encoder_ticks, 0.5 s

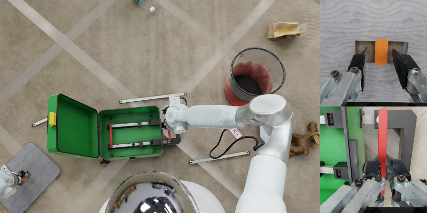R joints 10 63 -89 84 142 -12 43, 415 -84 86, 10 8 -99, -1 -100 -9, 9. L joints 0 -24 106 -64 -151 7 -5, 257 619 13, 12 12 -99, 70 -72 0, 33. Camera 99 -10 1425, 30 -3 -95, -10 -99 0
2162,2765,1038,3000,3668,1916,2538,9,2053,1775,3253,1325,330,2124,1993,33

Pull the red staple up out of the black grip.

2239,2747,1072,3095,3740,1914,2632,0,2053,1775,3253,1325,330,2124,1993,34
